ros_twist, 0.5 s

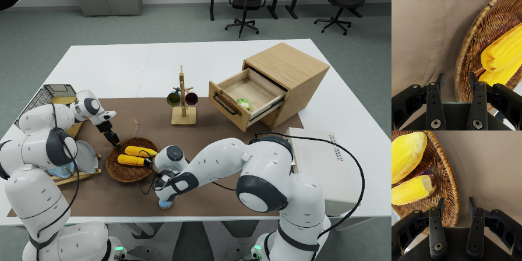R 358 196 30, 20 48 -85, -50 -70 -51, 46. L 522 415 32, -43 -34 -83, -50 -68 54, 46. Camera -103 -59 961, 62 1 -79, -1 -100 -2

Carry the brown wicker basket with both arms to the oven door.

right_twist: {linear: {x: 0.000, y: 0.000, z: 0.001}, angular: {x: 0.00, y: 0.00, z: 0.00}}
right_gripper: {position: 0.046}
left_twist: {linear: {x: 0.000, y: -0.001, z: -0.001}, angular: {x: 0.00, y: 0.00, z: 0.00}}
left_gripper: {position: 0.046}
